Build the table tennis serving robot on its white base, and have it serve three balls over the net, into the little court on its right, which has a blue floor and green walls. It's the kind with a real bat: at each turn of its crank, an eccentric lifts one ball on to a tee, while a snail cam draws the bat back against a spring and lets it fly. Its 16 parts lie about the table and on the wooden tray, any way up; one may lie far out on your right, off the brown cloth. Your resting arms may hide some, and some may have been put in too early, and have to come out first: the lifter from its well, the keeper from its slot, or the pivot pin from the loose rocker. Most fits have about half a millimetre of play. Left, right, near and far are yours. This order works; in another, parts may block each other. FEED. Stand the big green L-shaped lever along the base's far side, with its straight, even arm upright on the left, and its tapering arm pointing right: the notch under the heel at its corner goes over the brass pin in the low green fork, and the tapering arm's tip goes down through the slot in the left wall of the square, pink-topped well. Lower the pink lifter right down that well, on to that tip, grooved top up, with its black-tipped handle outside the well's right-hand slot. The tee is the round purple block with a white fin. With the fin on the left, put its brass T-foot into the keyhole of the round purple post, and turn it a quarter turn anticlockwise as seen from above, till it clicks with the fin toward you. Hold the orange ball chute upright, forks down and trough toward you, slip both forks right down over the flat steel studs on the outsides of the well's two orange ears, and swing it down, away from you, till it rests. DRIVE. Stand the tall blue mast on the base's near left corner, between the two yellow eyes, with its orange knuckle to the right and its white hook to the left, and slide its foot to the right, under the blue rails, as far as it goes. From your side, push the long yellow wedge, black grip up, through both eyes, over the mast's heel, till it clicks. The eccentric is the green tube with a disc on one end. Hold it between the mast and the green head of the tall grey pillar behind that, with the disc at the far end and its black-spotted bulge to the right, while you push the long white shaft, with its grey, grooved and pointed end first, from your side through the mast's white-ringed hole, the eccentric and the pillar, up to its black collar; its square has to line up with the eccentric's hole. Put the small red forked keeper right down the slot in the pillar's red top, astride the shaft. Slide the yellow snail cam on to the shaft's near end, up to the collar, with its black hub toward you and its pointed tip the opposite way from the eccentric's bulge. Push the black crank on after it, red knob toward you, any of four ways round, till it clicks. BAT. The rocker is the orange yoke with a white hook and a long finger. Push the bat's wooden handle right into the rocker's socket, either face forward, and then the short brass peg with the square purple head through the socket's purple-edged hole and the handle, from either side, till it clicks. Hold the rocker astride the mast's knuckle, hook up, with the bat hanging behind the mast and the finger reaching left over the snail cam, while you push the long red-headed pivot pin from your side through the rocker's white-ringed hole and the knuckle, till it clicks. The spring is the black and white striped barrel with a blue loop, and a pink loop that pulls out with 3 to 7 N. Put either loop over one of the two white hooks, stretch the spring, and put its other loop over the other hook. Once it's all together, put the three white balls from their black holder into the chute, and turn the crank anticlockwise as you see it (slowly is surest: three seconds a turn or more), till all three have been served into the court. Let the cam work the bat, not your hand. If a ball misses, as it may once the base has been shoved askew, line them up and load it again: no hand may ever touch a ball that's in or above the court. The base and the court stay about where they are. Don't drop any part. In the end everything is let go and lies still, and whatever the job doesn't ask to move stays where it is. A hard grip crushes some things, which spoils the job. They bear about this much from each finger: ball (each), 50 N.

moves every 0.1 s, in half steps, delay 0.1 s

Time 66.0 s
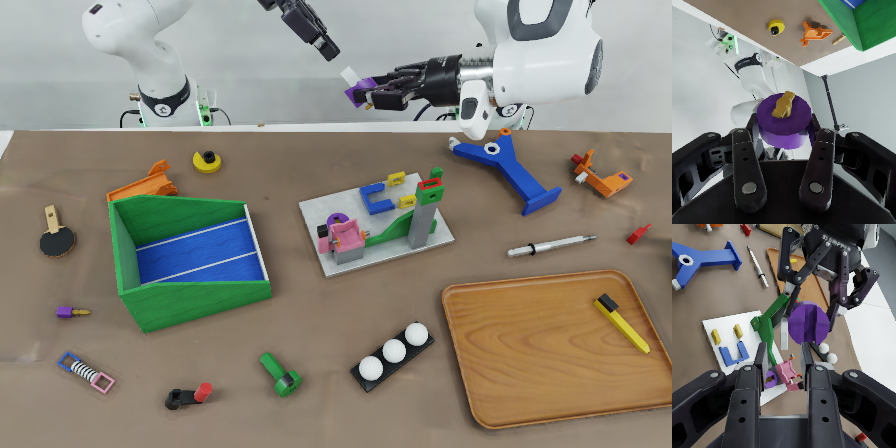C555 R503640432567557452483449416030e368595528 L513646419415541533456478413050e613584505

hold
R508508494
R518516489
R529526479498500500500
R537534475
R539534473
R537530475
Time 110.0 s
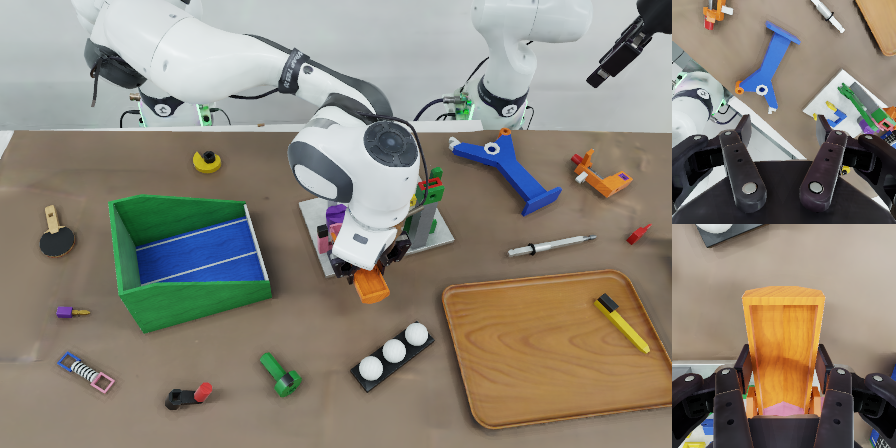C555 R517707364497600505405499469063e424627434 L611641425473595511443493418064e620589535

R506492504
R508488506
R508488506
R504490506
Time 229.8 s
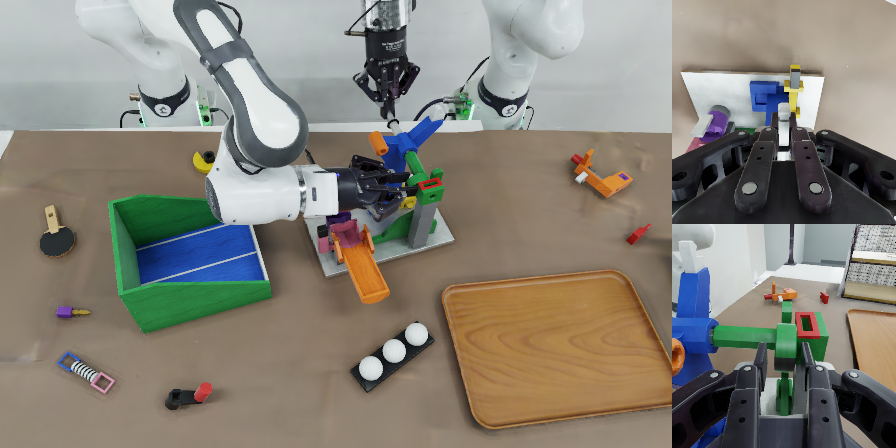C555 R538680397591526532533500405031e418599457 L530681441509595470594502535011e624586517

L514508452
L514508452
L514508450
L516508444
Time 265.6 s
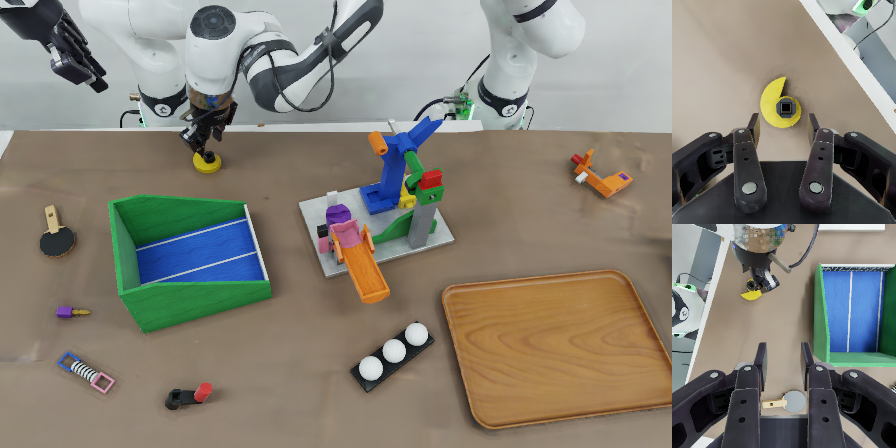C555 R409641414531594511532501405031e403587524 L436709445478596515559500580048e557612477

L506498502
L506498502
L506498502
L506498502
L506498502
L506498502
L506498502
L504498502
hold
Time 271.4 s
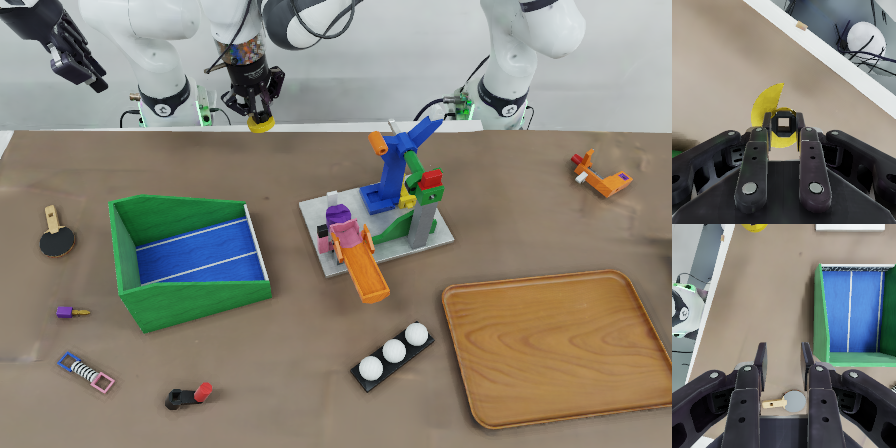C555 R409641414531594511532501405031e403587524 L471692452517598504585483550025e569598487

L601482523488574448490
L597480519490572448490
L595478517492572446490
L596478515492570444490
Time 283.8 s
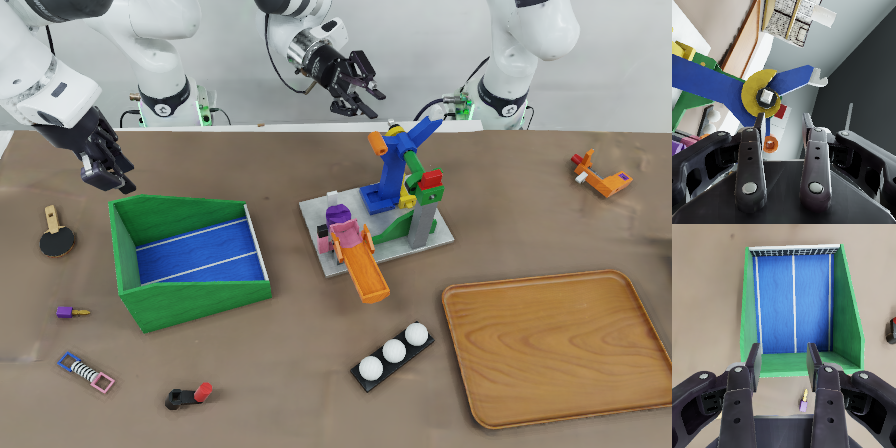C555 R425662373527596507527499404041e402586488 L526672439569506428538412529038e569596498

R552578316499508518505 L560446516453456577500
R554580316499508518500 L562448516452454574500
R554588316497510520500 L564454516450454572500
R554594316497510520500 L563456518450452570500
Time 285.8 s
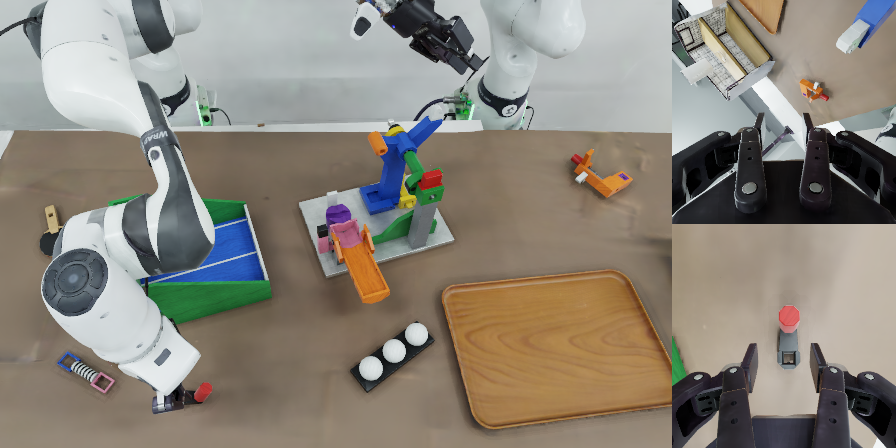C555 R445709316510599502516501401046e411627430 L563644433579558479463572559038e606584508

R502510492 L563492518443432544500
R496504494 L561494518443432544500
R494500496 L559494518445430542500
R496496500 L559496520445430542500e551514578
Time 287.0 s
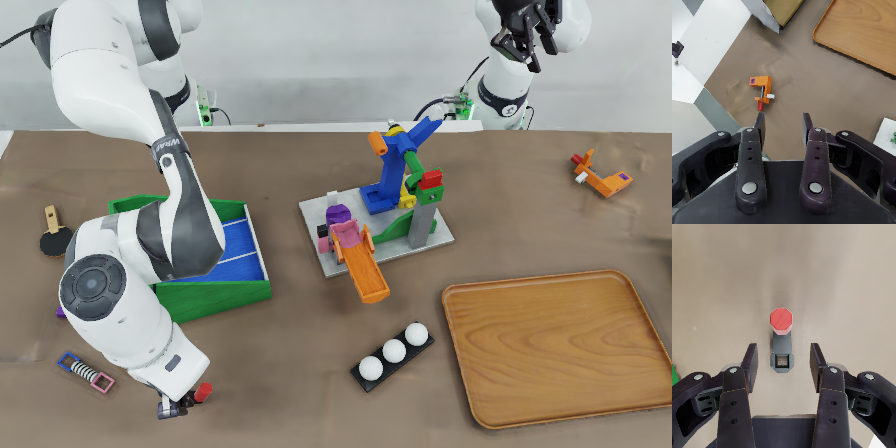C555 R446711314507600501516500401046e413630429 L591636426554584488437530428038e623589531

L545508517453422540500
L545508517453422540500
L543510517455420541500
L541512517455420541500e487540588
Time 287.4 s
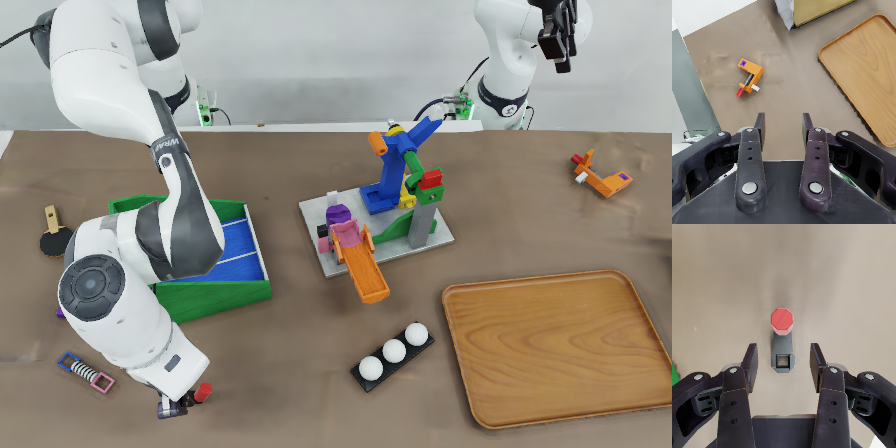C555 R446710314507600501516500401046e413630429 L600635424544589485468500405038e625592539

L525514521469444531500e486532572
L509514524481466519500
L493514526492484512500
L483514523496490508500
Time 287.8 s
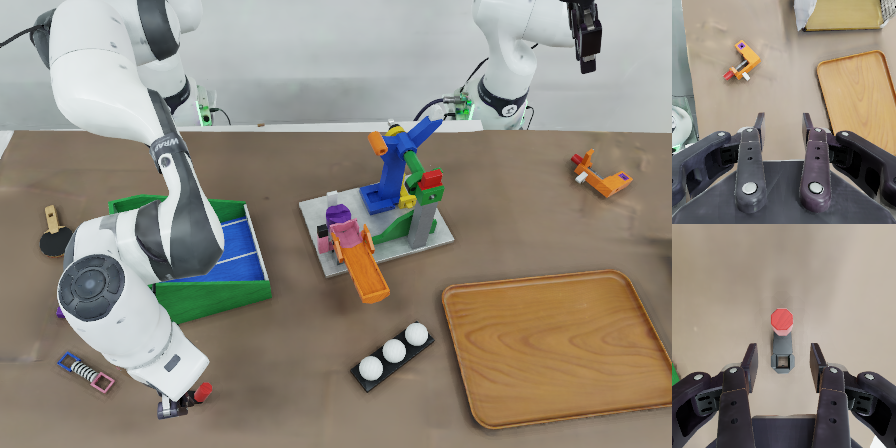C555 R446710314507600501516500401046e413630429 L605635424538591483489486402038e624594545

L481512523498494506500
L481512523498494506500
L487508520
L495504516
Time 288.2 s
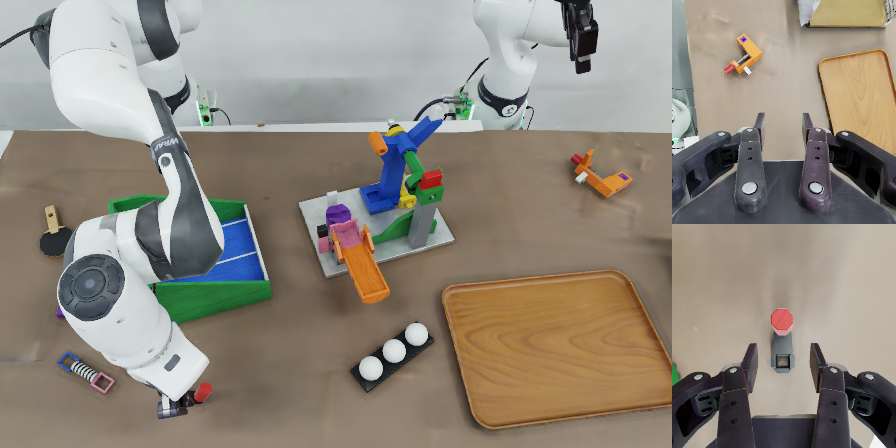C555 R446710314507600501516500401046e413630429 L603636426536592483492485401038e623595546

L500502508
L502500504
hold
hold
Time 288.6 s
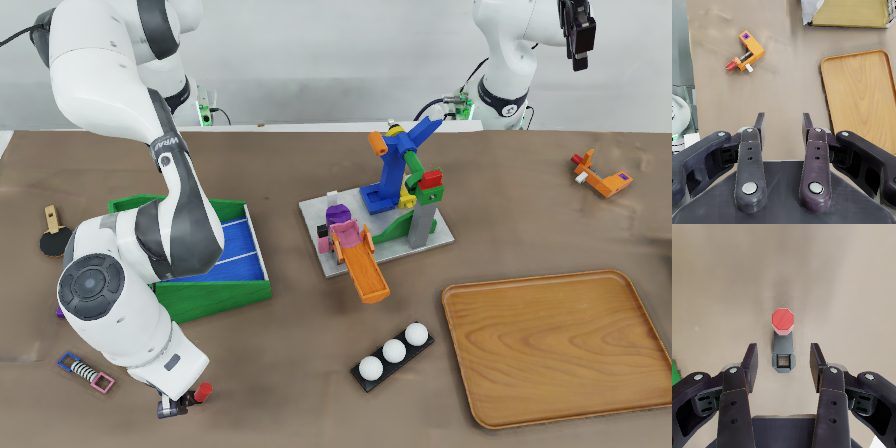C555 R446710314507600502516501401046e413629429 L603636427536592482493484402038e623596548

hold
hold
hold
hold
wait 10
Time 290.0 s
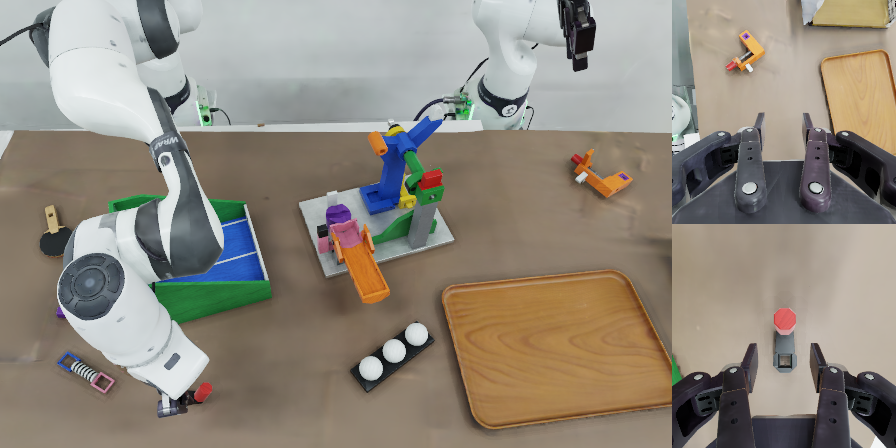C555 R445710315507600502516501401046e412629429 L603637427536592483493484402038e623596548

L514500492488478512500
R502500498 L528500489475456521500
L542504489467436529500
L550510496463430533500
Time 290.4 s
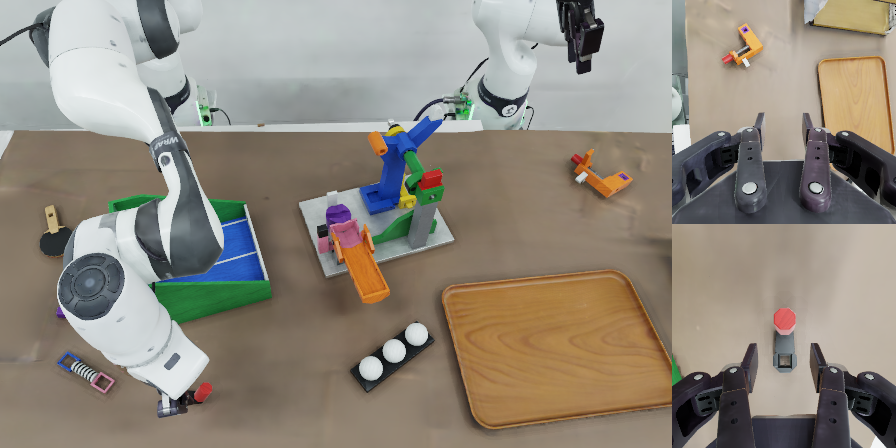C555 R445710315507600502516501401046e412629429 L605637424532593481510477403038e622596549

L548516506463432531500
L542520511465436529500
L533522517469446525500
L527524517473454523500
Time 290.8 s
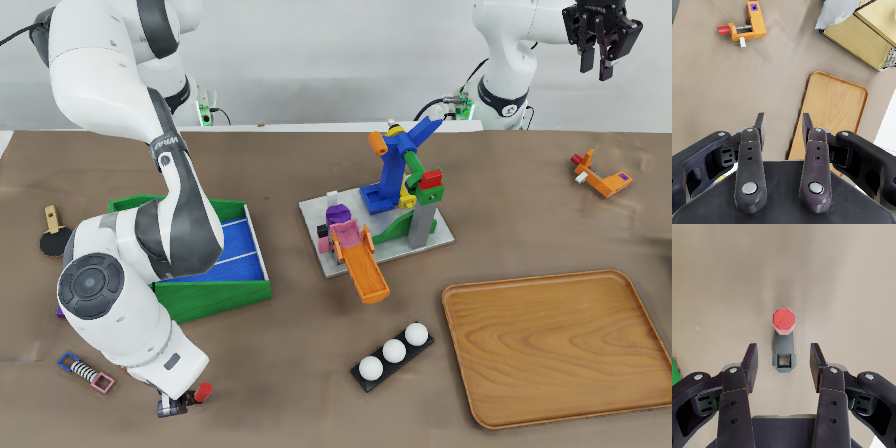C555 R446710314507600502516500401046e412629429 L611639422525594476544466417038e619599553

L517518517479468515500
L511514518488482510500e485530542
L505508518492490506500
L505504516494494502500
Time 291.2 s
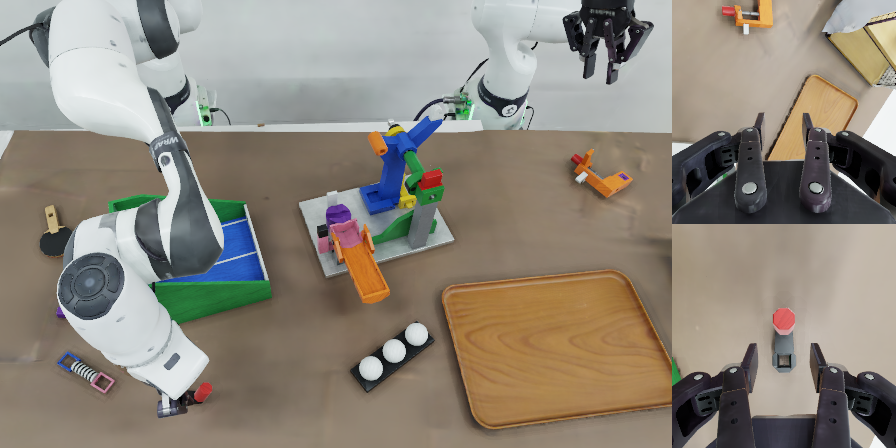C555 R446710314507600502516500401046e412629429 L612641422522594473556465425038e617601557

L504502514494494500500
L504502514494496500500
L502502514494496500500
L502502512
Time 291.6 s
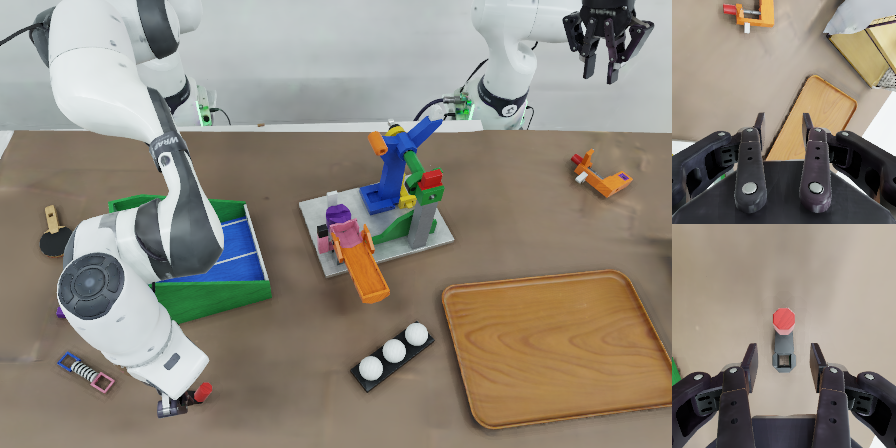C555 R446710314507600502516500401046e412629429 L613641423522593472557464426038e616602559

L502500508
hold
hold
L498500496
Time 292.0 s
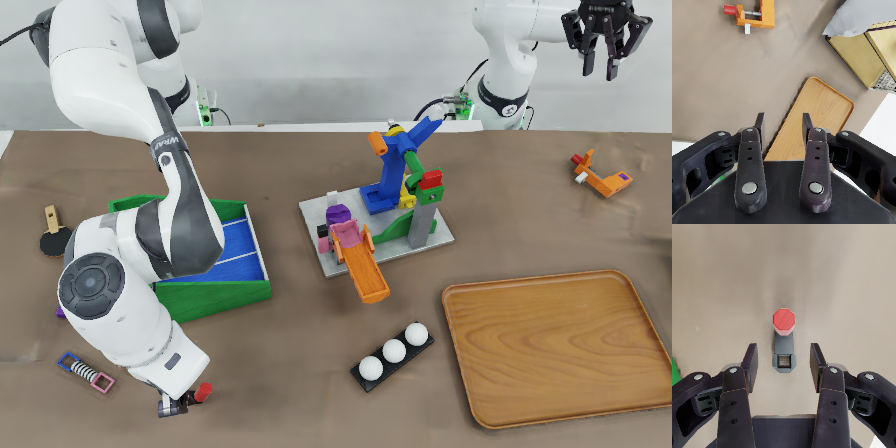C555 R446710315507600502516500401046e413629430 L613641425522593470558463427038e616604561

L498500496
L498500496
L498500496
L498500496
L498500496
L498500496
L498500496
L498500496
L500500496
L500500496
L500498496
L500496498
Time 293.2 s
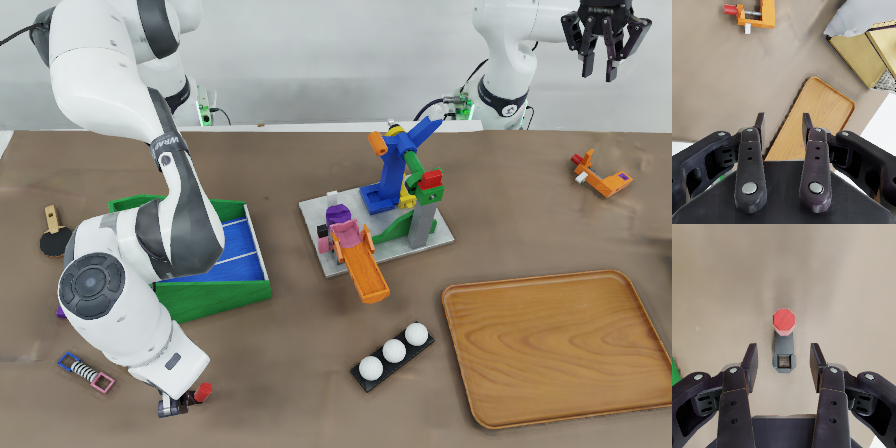C555 R446710315507600502516500401046e413629430 L613641424522593470557463427038e616604561

L500496498
hold
hold
hold
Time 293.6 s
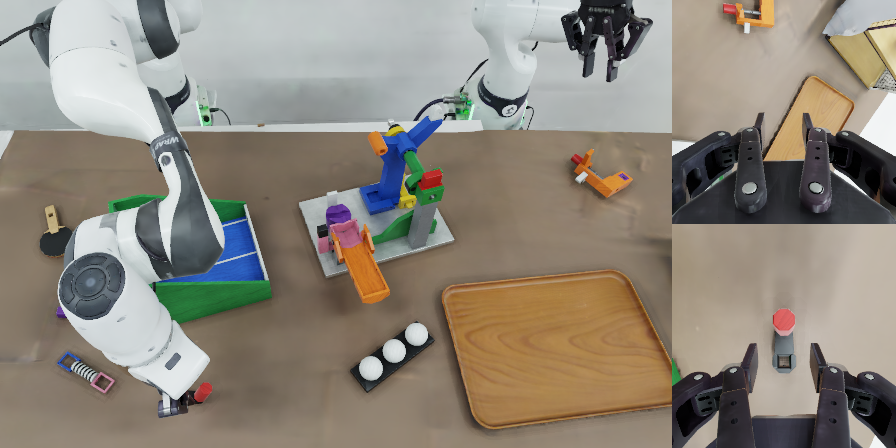C555 R446710314507600502516500401046e413629429 L613641424522593470557463427038e616603560

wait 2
R500514498
R502530500
R502546500
R504560500
R504558502
R504554502
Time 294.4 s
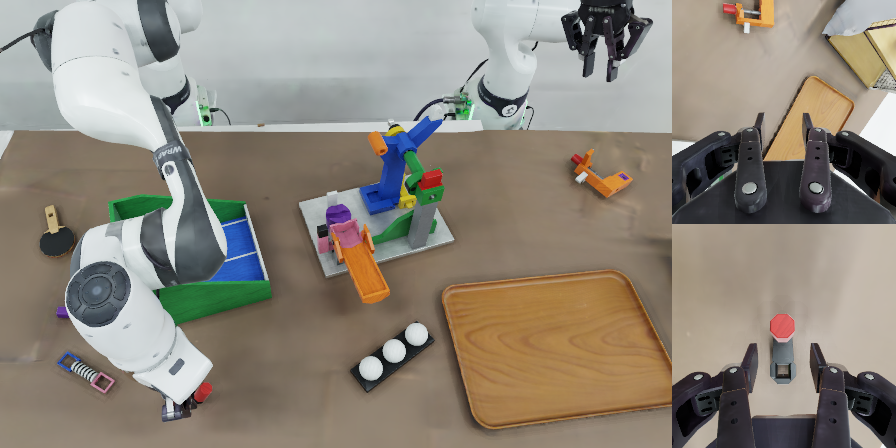C555 R446717314507600501516500401046e413631429 L613641424522593470557463427038e616603560

R502540502
R500530502
R500518502
R500510502
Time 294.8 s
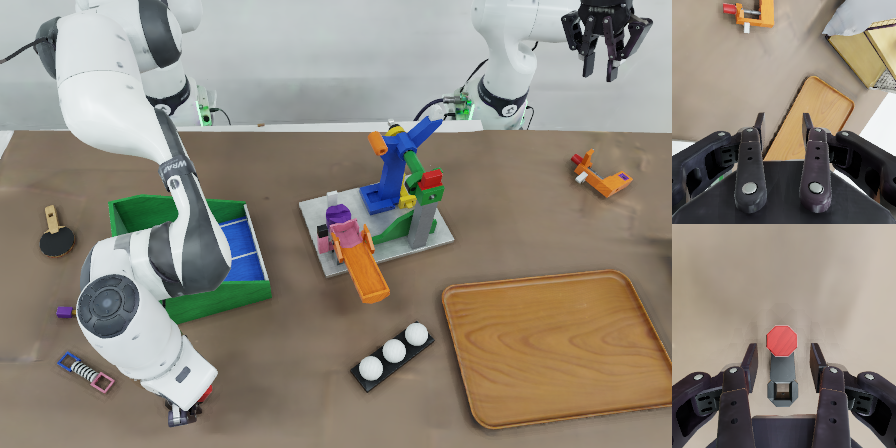C555 R447722314508600502516500401046e413633428 L613641424522593470558463427038e616603560

R498506502
R498504502
R498504502
hold
hold
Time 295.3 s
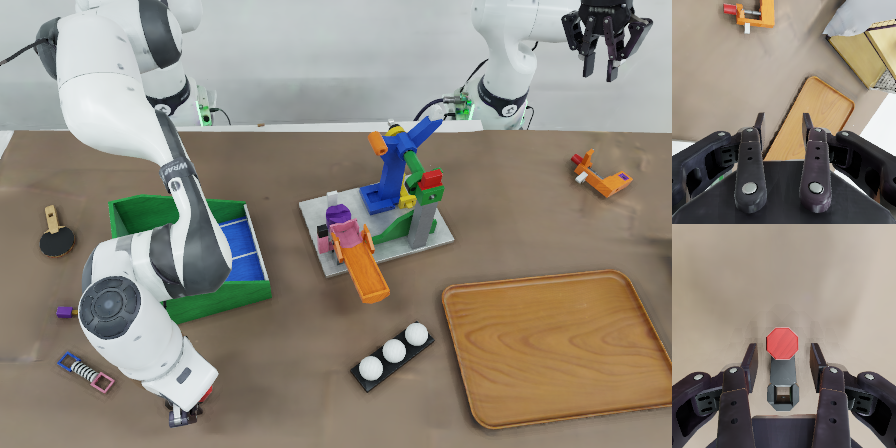C555 R447723315507600502516500401046e413633428 L613641424522593470558463427038e616603560

hold
R500498500498500500460
R500498500498500498460
R498498502500500500460
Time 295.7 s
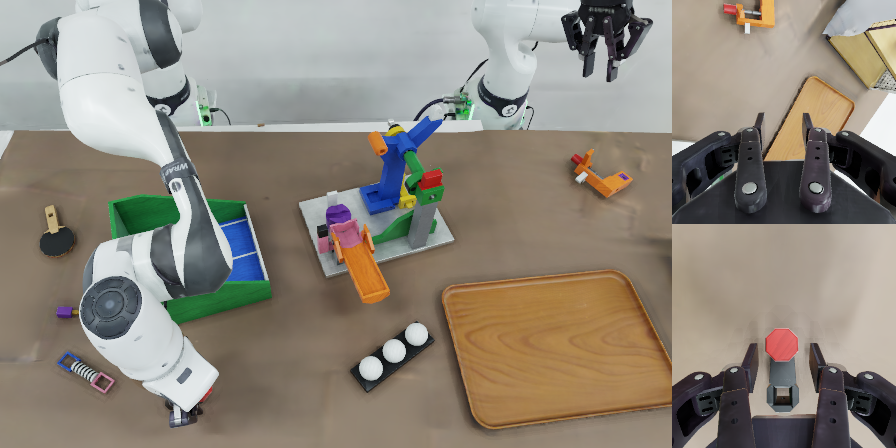C555 R447723314507600501516500401030e413633428 L613641424522593470558463427038e616603560

R498496504500500500470
R498494504500500500481
R498496504500500500481
R498496504500500500481
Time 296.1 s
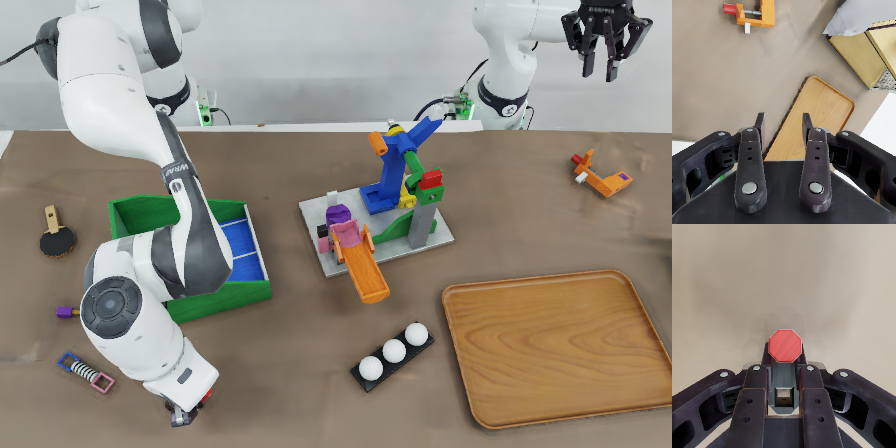C555 R447723314507600501516500401020e413633428 L613641424522593470558463427038e616603560

R498496502
R498496502
hold
hold
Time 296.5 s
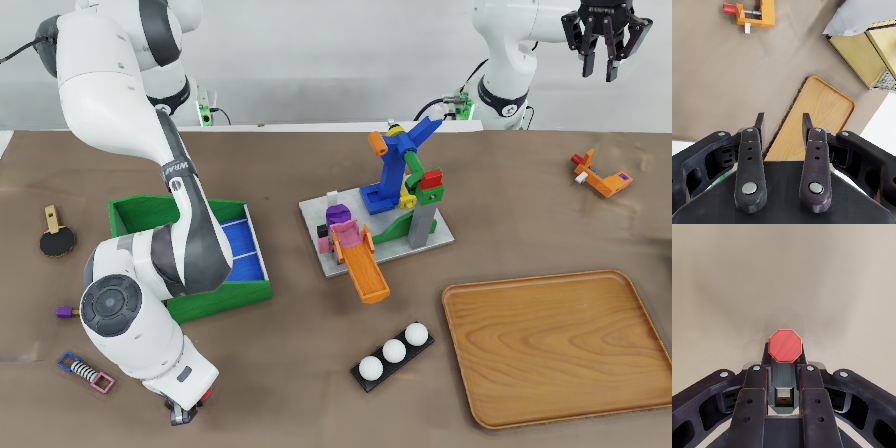C555 R447723315507600501516500401020e413632428 L613641424522593470558463427038e616603560

hold
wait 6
R502480498
R502460498
R502426500
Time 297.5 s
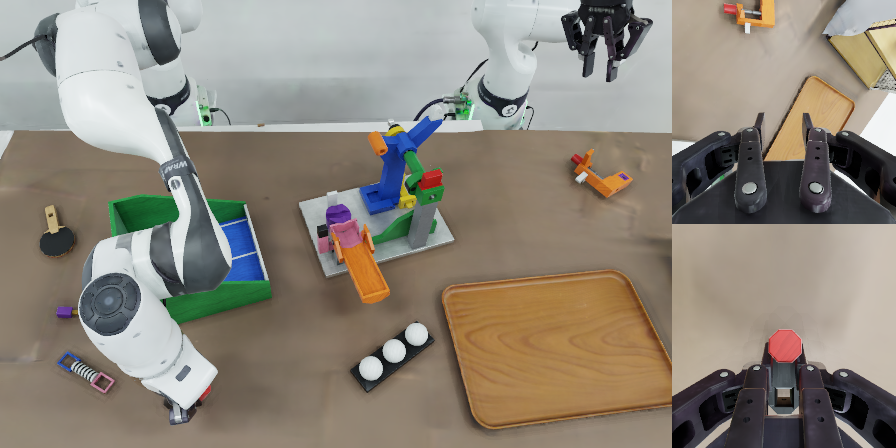C555 R446722314507600500516499401020e413630429 L613641424522593470558463427038e616603560

R502398502
R509392524499486518490
R519398545497472534490
R536418573490458546490
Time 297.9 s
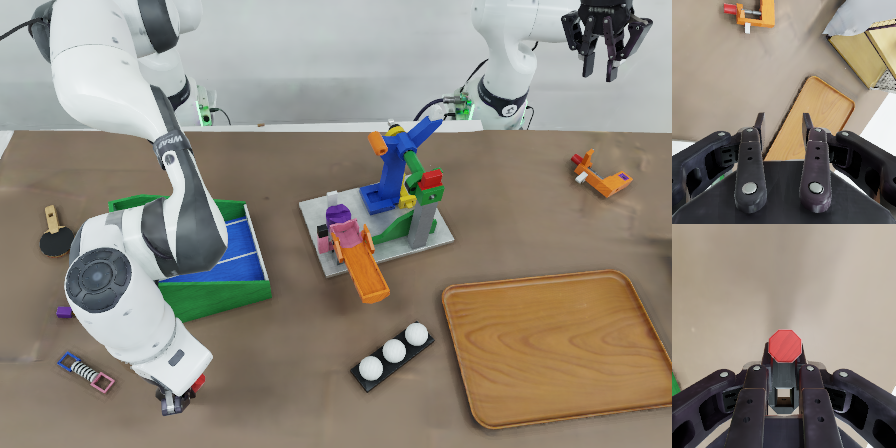C555 R446707315502600498521498402020e414624433 L613641424522593470558463427038e616603560

R549436600486450552490
R548450622482448551490
R544456634478446547490
R539460643473444543490
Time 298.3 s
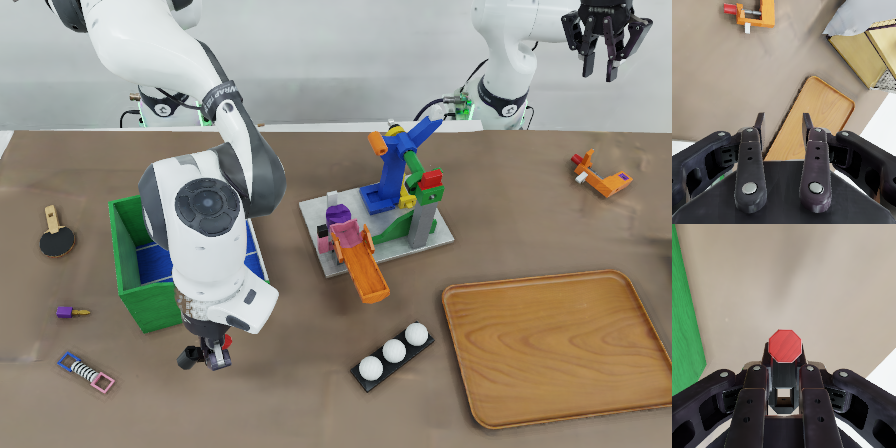C555 R458698328480597486546497411020e420611445 L613641424522593470558463427038e616603560

R539462651469444541490
R545464662465442537490
R550464670463440533490
R558464672461436527490
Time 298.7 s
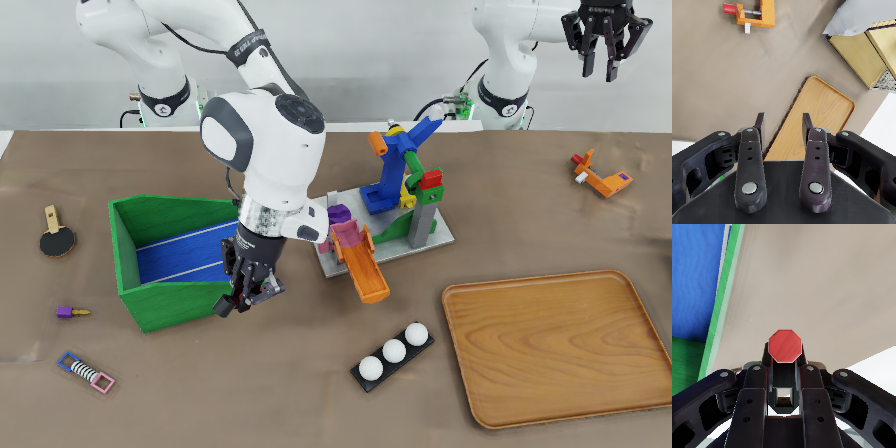C555 R468693349469587462573496431020e420596465 L613641424522593470558463427038e616603560

R562464672461436523490
R564466670461436519490
R567466666463436515490
R571466660464436511490
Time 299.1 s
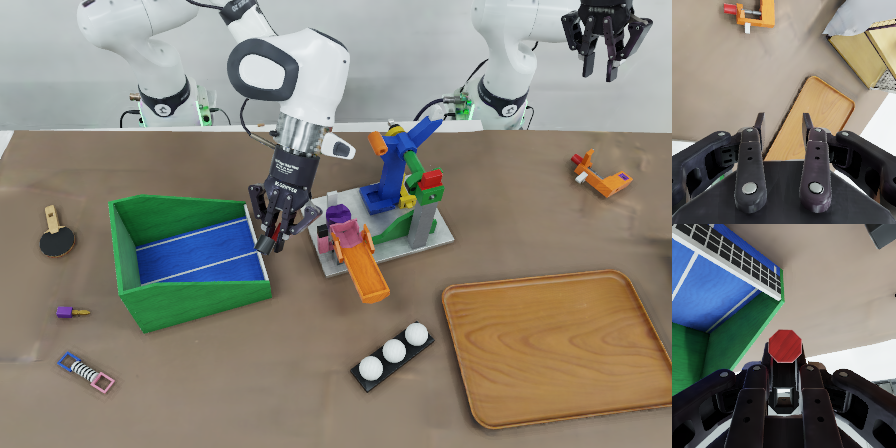C555 R480691375478574437593496462020e415587484 L613641424522593470558463427038e616603560

R573464656466436507490
R575462653468438505490
R579462651468440503490
R583460649470442501490
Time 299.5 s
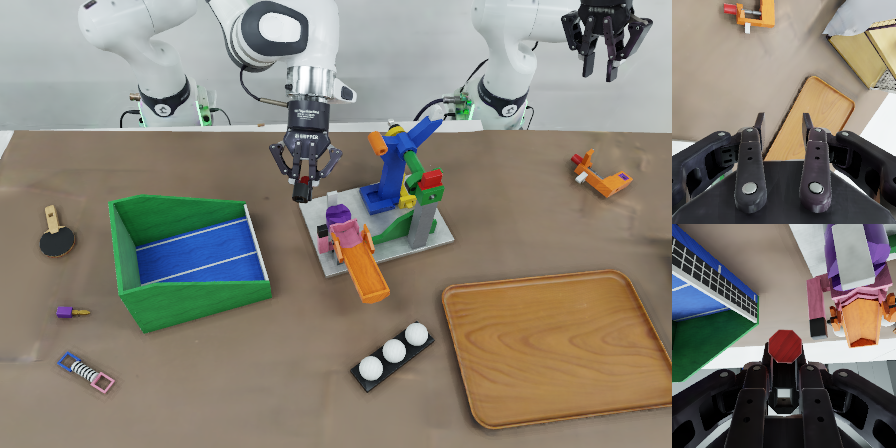C555 R492689400500563422600497497020e408584499 L613641424522593470558463427038e616603560

R587462649470444499490
R591462649474450497490
R595464647476454495490
R599466643482470493490
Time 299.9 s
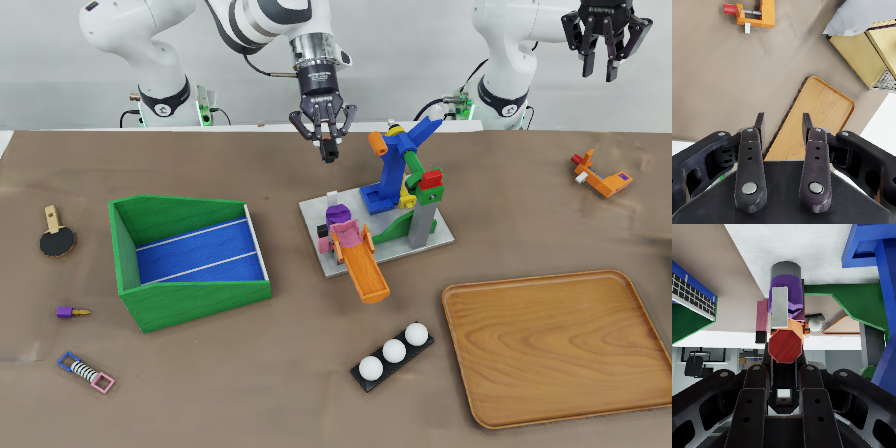C555 R503689422519556419597500523020e403584507 L613641424522593470558463427038e616603560

R601468639488484494490
R598474625490496494490
R600482613494502494490
R594498571498504494490
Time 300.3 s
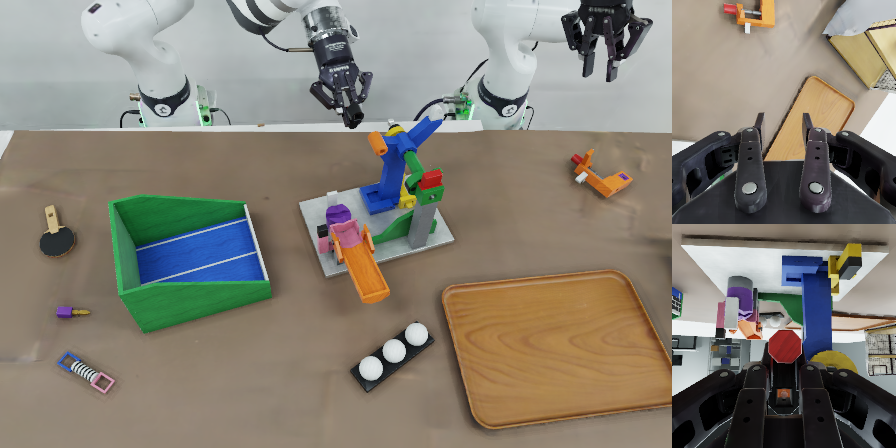C555 R514687444529550419594501535020e403584511 L613641424522593470558463427038e616603560

R589516533502506496490
R574520486506508496490
R565514460506508496490
R555502462504506496490
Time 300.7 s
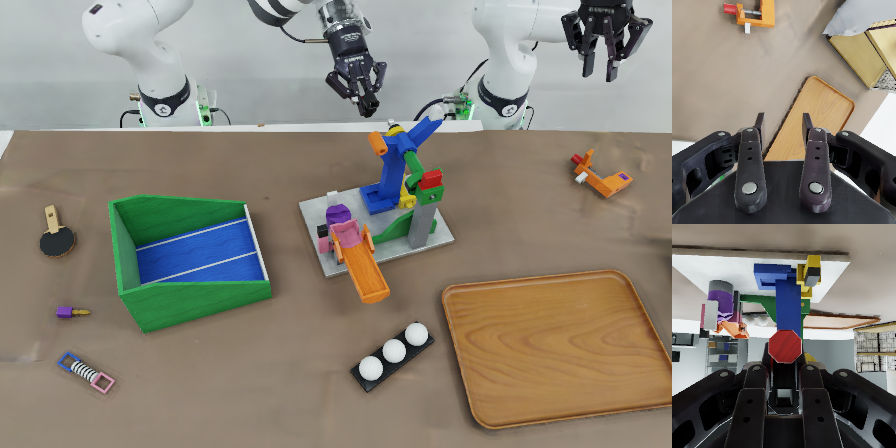C555 R522689450529550419594501534020e409585508 L613641424522593470558463427038e616603560

R547492470500504494490
R541488483498502494490
R538484491498502494490
R536484493498502494490
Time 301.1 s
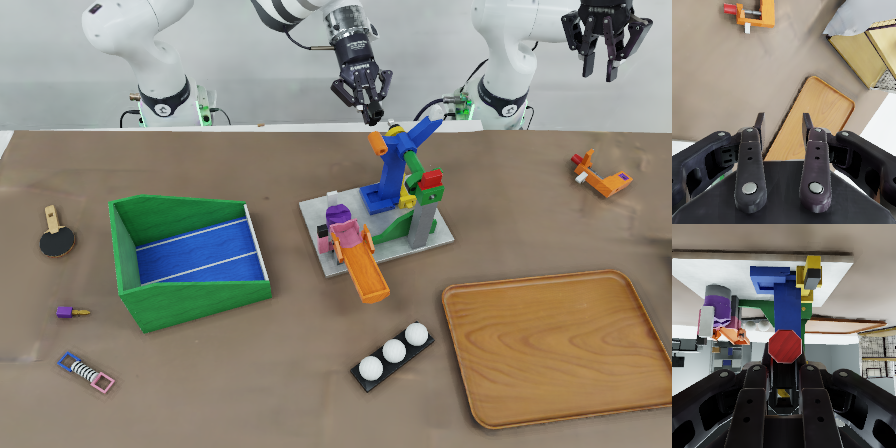C555 R523691447528552419594501533020e412585505 L613641424522593470558463427038e616603560

R536484493498502494490
R532488493
R524496495
R514502498
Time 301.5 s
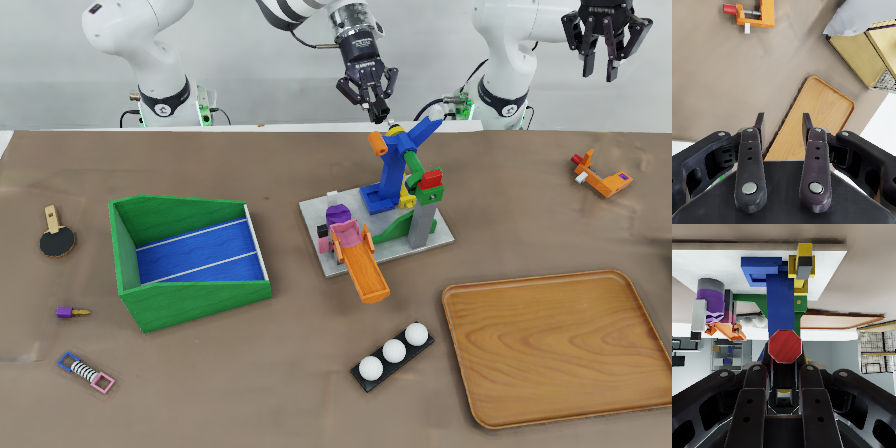C555 R527688446528550418595499532020e414585504 L613641424522593470558463427038e616603560

R504502502
hold
R496496504
R496494504
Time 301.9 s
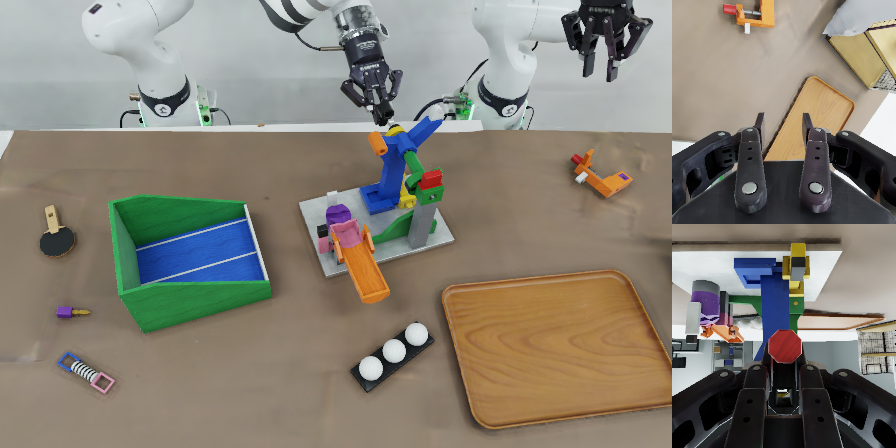C555 R528689445528551418595499532020e416585502 L613641424522593470558463427038e616603560

R496494502
R494494500
R494494500
R494494498
R494494498
R494494498
R494494498
R494496498
R494496500
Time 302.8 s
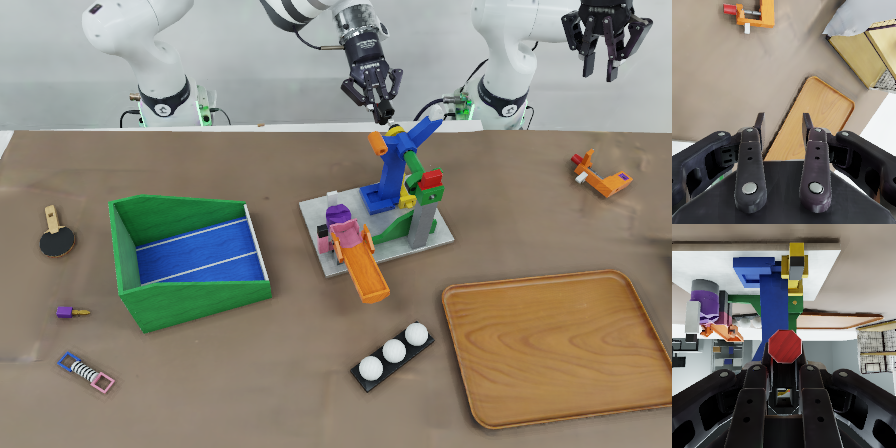C555 R528689446528550418595499532020e415585502 L613641424522593470558463427038e616603560

R494498500
R494500500
R496502502
hold
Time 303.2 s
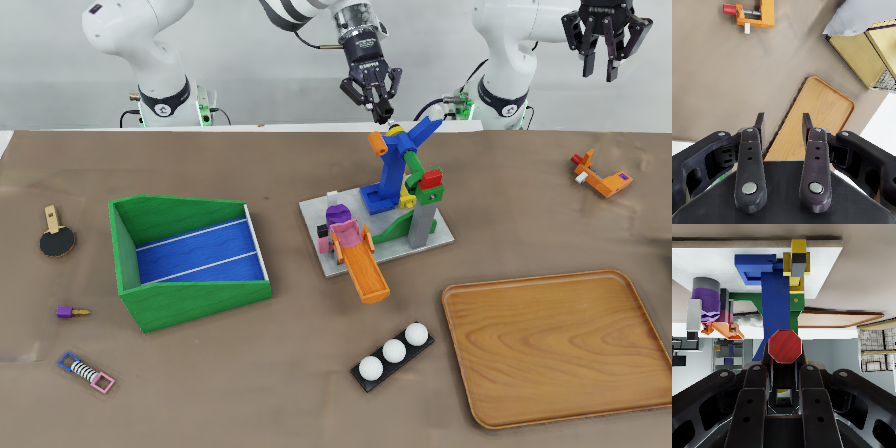C555 R528688446528550418595499532020e415585503 L613641424522593470558463427038e616603560

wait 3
R504504496
R506506492500498502490
R508508488
R511508484
R513508482
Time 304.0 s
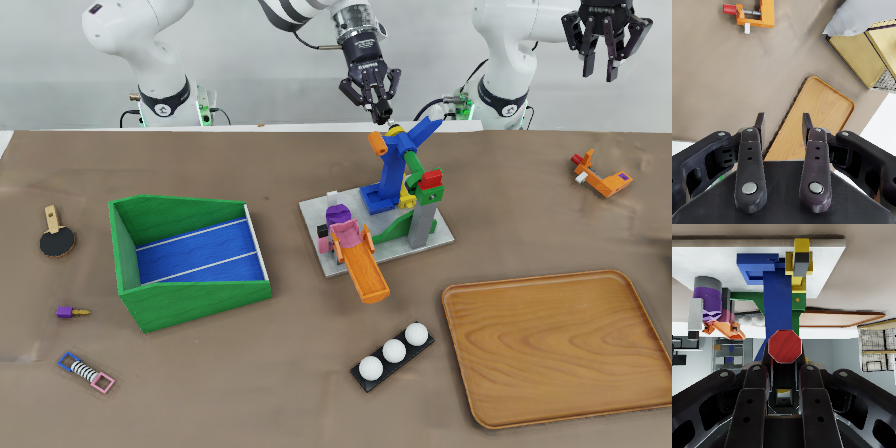C555 R527688445528549418595499532020e414585503 L613641424522593470558463427038e616603560

R512510486
R512510490
R514512492
R514512494
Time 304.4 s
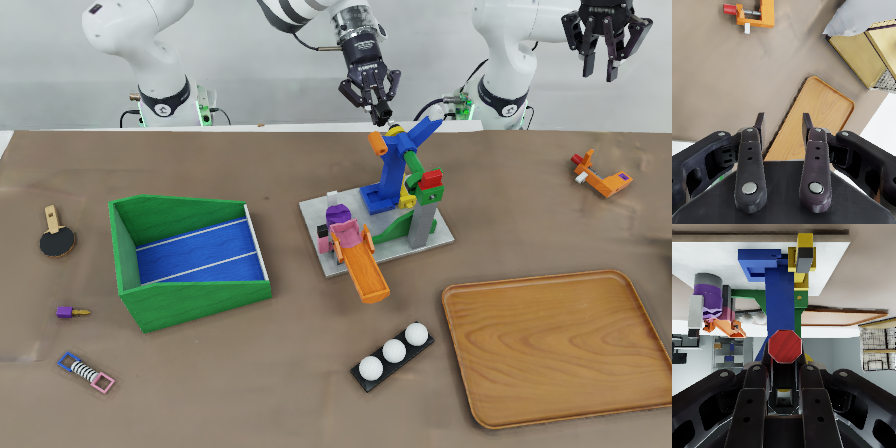C555 R527688444528549417595499532020e414585503 L613641424522593470558463427038e616603560

R514512494
R514512494
R512512494
R512512494
R512510496
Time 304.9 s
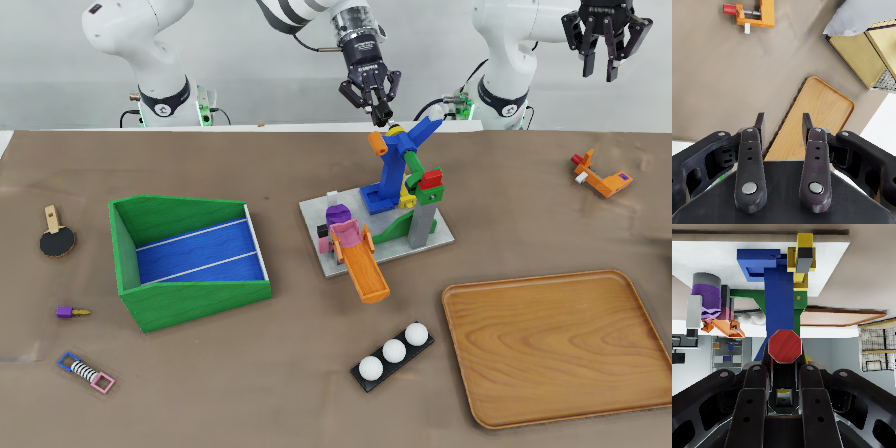C555 R528689443528549418595500532020e415585502 L613641424522593470558463427038e616603560

R510506498
R508502500
hold
hold
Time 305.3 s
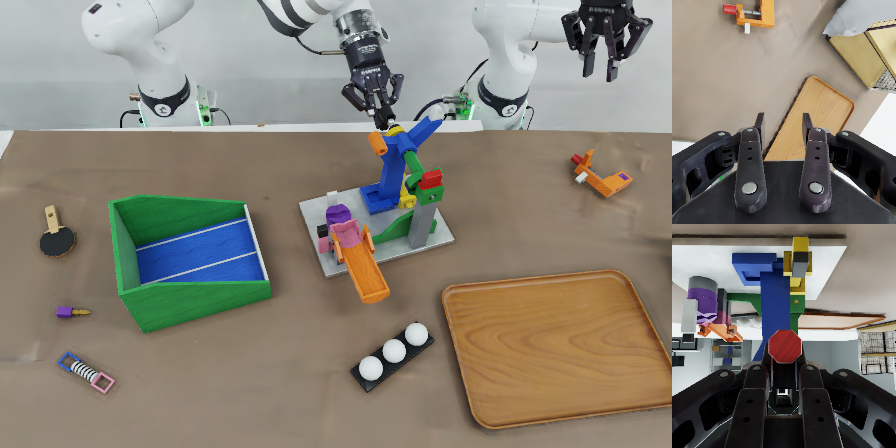C555 R529690443528550418595499532020e417585501 L613641424522593470558463427038e616603560

R498496502
R496496502
R496496502
R496496502
R496496502
R496496502
R496496500
R496496500
R496496500
R496496500
R496496500
R496498498
R494498498
R492498498
R492498498
R492498498
R492498500
R494498500
R494498500
R494498500
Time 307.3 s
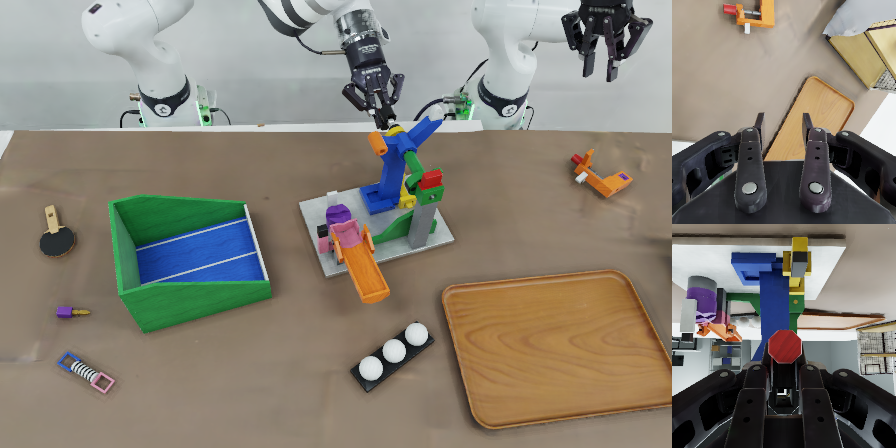C555 R529690443528550418594500533020e416585501 L613641424522593470558463427038e616603560

R496498500
hold
hold
hold
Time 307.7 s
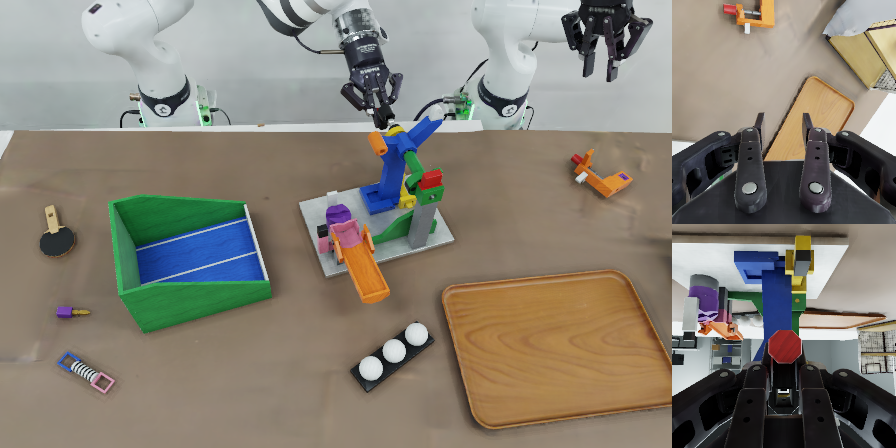C555 R528689443528550418594500533020e416585501 L613641424522593470558463427038e616603560

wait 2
R502502500
R502502498
R504502496
R504504492
R506504492
R508504490
R510504490
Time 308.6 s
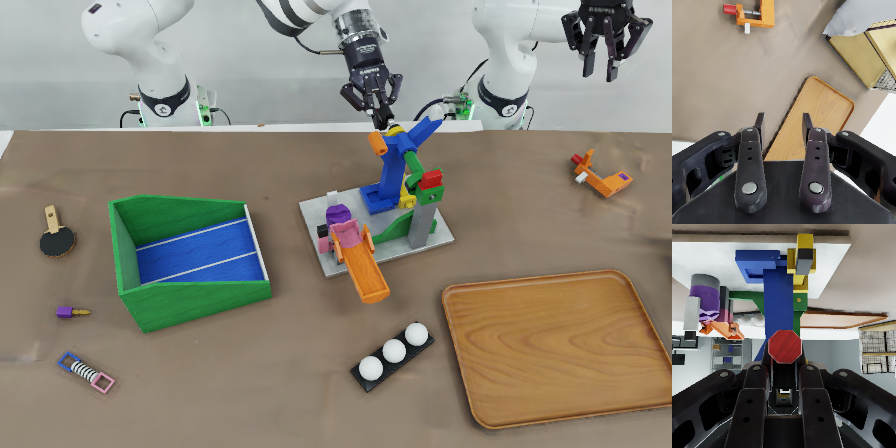C555 R528689442528550418595500532020e416585501 L613641424522593470558463427038e616603560

R510504490
R514504486
R517504483
R517504483
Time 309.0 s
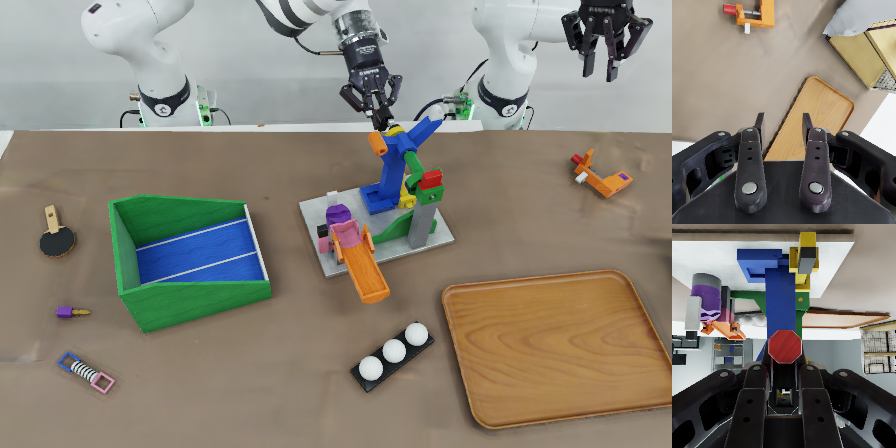C555 R528689441528550418595500532020e416585501 L613641424522593470558463427038e616603560

R519504479
R521504473
R521504471
R521506467
